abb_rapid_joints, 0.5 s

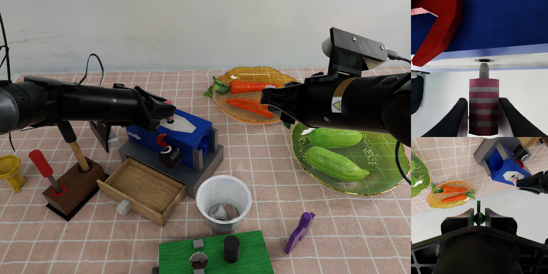R joints 31 80 -61 -13 22 42, 367 -92 237, 73 35 -59, -15 92 35, 17. L joints -4 108 -73 -81 43 -75, 464 106 156, 51 -71 -49, 80 59 -2, 19. Camera 13 19 529, 70 1 -71, -1 -100 -3
T_ROB_R: MoveAbsJ [31.1,80.0,-61.4,-13.1,22.0,41.9], vmax, fine, tool0;
T_ROB_R: g_MoveTo 16.5;
T_ROB_L: MoveAbsJ [-3.9,108.1,-72.8,-81.3,42.8,-74.5], vmax, fine, tool0;
T_ROB_L: g_MoveTo 19.3;

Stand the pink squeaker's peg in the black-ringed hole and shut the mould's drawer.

T_ROB_R: g_MoveTo 0.0;
T_ROB_L: MoveAbsJ [-3.9,110.2,-73.0,-81.4,42.9,-74.5], vmax, fine, tool0;
T_ROB_L: g_MoveTo 0.0;
